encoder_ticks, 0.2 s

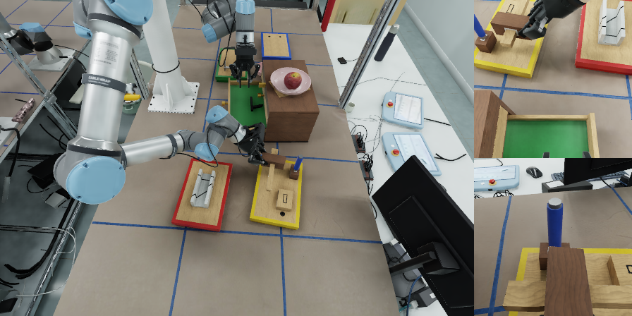R joints 41 -102 110 -44 78 68, 518 -528 146, 67 -8 -74, -13 -99 -1, 43. L joints -28 -160 -82 -99 -114 6, 410 -225 289, 3 -44 -90, -100 -7 0, 35. Camera 415 -1131 1006, -2 57 -82, 100 5 1
2519,890,3296,1543,2936,2823,43,1730,227,1120,927,754,2119,35

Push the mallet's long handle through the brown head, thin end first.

2556,880,3252,1593,2964,2816,2,1730,227,1120,927,754,2119,35
